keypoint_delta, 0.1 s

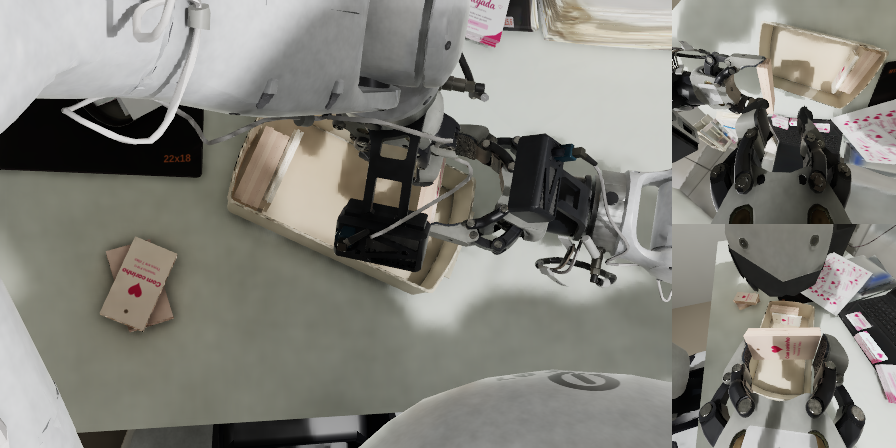R 241 713 181, -92 34 21, 22 0 98, 91. L 189 654 194, 33 94 -7, -92 33 21, 36. Camera 876, 19 96 18, 98 -20 0

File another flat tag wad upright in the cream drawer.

R494502503504500518496500481 L502507500501500501501500501
